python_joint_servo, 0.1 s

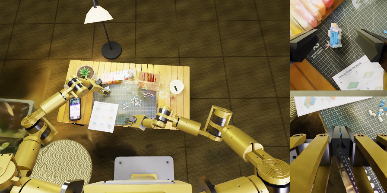R joints -50 91 26 -57 34 47 2, 377 102 50, 24 52 -82, 91 -42 0, 2. L joints 35 70 -26 -57 -55 61 -3, 599 253 76, 26 -26 -93, -69 -72 0, 66. Camera 71 -33 1379, 34 1 -94, -1 -100 -2
right.servo_j([-0.871, 1.596, 0.457, -1.002, 0.585, 0.824, 0.038])
right.gripper.move(0.002)
left.servo_j([0.609, 1.215, -0.460, -0.988, -0.954, 1.071, -0.047])
left.gripper.move(0.066)

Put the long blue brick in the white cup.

right.servo_j([-0.822, 1.510, 0.499, -0.993, 0.630, 0.894, 0.084])
right.gripper.move(0.000)
left.gripper.move(0.068)
